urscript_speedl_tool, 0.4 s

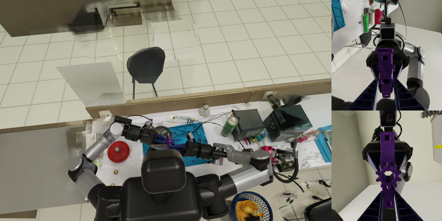R 0 996 347, -96 -23 12, -25 95 -16, 20. L -20 996 382, 96 24 -13, 26 -95 16, 26. Camera 1323, -2 86 51, 100 2 0

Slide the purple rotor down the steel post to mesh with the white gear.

speedl(in_tool([0.000, -0.001, 0.001, 0.00, 0.00, 0.00]), a=5) # right
rq_move(174) # right
speedl(in_tool([0.000, 0.001, 0.001, 0.00, -0.01, 0.00]), a=5) # left
rq_move(255) # left
